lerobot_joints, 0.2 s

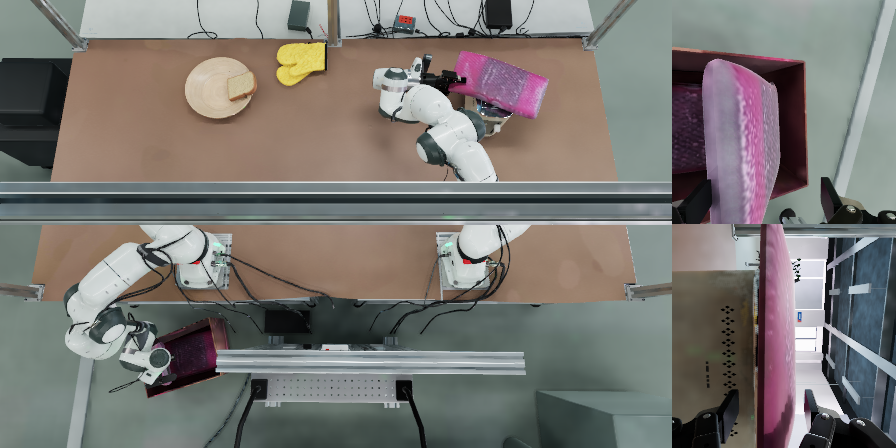R joints 31 59 -8 -73 -64 71 45, 631 -513 935, -7 -100 0, 0 0 100, 58. L joints 138 78 12 -94 -121 153 60, -454 798 439, -13 42 -90, -27 86 44, 88. Camera -307 -9 2358, 25 0 -97, 0 -100 0
{"right_j1.pos": 31.5, "right_j2.pos": 58.8, "right_j3.pos": -7.8, "right_j4.pos": -72.7, "right_j5.pos": -63.6, "right_j6.pos": 70.8, "right_j7.pos": 45.1, "right_grip.pos": 65, "left_j1.pos": 138.3, "left_j2.pos": 77.6, "left_j3.pos": 11.5, "left_j4.pos": -94.5, "left_j5.pos": -121.2, "left_j6.pos": 152.7, "left_j7.pos": 60.3, "left_grip.pos": 100}

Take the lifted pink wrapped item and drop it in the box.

{"right_j1.pos": 31.4, "right_j2.pos": 58.8, "right_j3.pos": -7.8, "right_j4.pos": -72.5, "right_j5.pos": -63.4, "right_j6.pos": 70.6, "right_j7.pos": 44.8, "right_grip.pos": 65, "left_j1.pos": 138.3, "left_j2.pos": 77.6, "left_j3.pos": 11.6, "left_j4.pos": -94.5, "left_j5.pos": -121.2, "left_j6.pos": 152.6, "left_j7.pos": 60.1, "left_grip.pos": 100}
